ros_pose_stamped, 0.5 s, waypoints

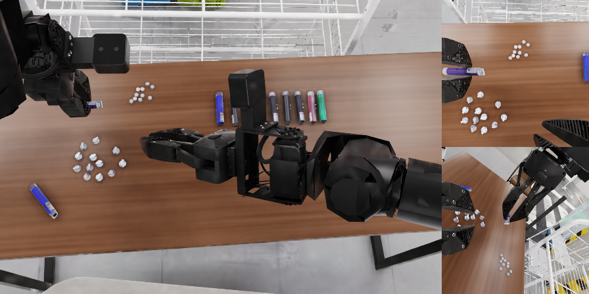R 429 50 154, 39 77 -50, 51 -64 -58, 19. L 514 164 118, 8 -14 -99, -100 4 -9, 13. Camera 145 -10 901, 34 -6 -94, -6 -100 5
right_pose: {position: {x: 0.4294, y: 0.0501, z: 0.1540}, orientation: {x: -0.853, y: -0.157, z: -0.301, w: 0.397}}
right_gripper: {position: 0.0186}
left_pose: {position: {x: 0.5141, y: 0.1640, z: 0.1175}, orientation: {x: 0.687, y: -0.722, z: 0.081, w: 0.019}}
left_gripper: {position: 0.0126}

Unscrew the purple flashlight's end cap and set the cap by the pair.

right_pose: {position: {x: 0.4437, y: 0.0894, z: 0.1574}, orientation: {x: -0.856, y: -0.135, z: -0.293, w: 0.404}}
right_gripper: {position: 0.0184}
left_pose: {position: {x: 0.4908, y: 0.1628, z: 0.1249}, orientation: {x: 0.597, y: -0.784, z: 0.140, w: 0.097}}
left_gripper: {position: 0.0000}
